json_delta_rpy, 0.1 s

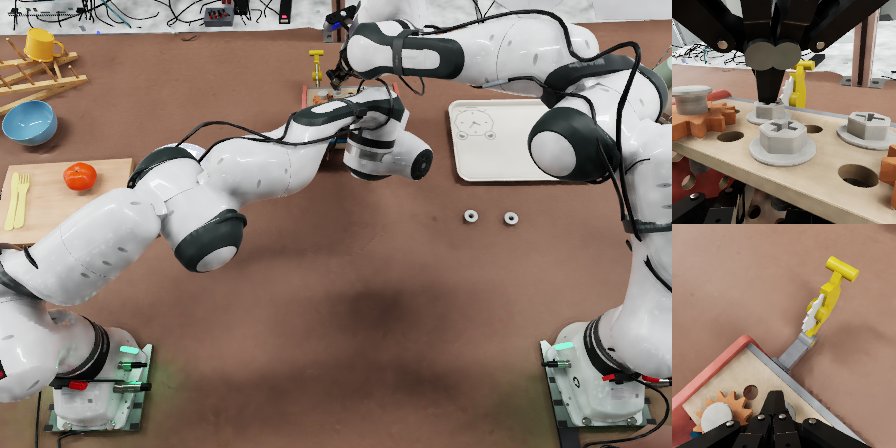R 637 13 162, 14 40 -91, 67 -71 -21, 0. L 606 5 88, 76 48 -43, 47 -87 -15, 32. Camera -188 -2 1049, 44 2 -90, -1 -100 -2

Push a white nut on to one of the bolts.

{"right": {"position": {"x": 2.6, "y": 0.7, "z": 5.4}}, "left": {"position": {"x": 0.2, "y": 0.2, "z": -1.3}, "grip": 0.00}}
